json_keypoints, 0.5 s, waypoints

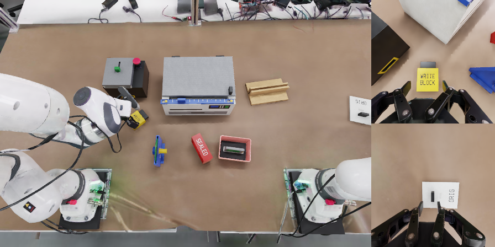R 327 -860 80, -1 0 -100, 97 -24 -1, 41. L 316 320 59, 15 -18 -97, -77 -64 0, 85. Camera -14 35 938, 32 2 -95, 0 -100 -2
{"right": {"points": [328.7, -859.8, 199.5, 297.7, -852.1, 79.8, 357.2, -867.0, 79.2]}, "left": {"points": [297.4, 341.2, 175.3, 275.8, 286.2, 58.5, 356.1, 353.5, 58.9]}}

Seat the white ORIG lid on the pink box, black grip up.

{"right": {"points": [336.2, -853.2, 198.8, 305.6, -845.5, 78.9, 365.5, -861.0, 78.6]}, "left": {"points": [297.6, 341.1, 175.4, 275.8, 286.3, 58.5, 356.1, 353.5, 58.9]}}
